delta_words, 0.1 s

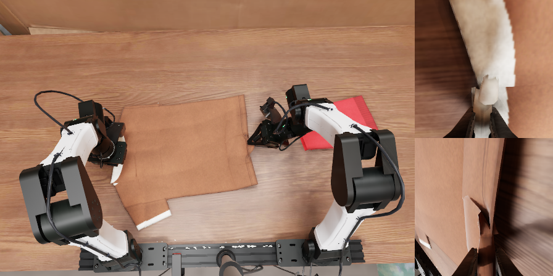R 134 860 285, -69 72 -9, 71 70 7, 12. L -286 887 237, 1 100 -3, 100 -1 -9, 12. Camera 906, 0 94 33, 100 0 0

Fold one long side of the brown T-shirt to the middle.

R left 1 up 1 tipleft 1 close 12 L left 2 up 5 away 3 tipaway 1 close 12
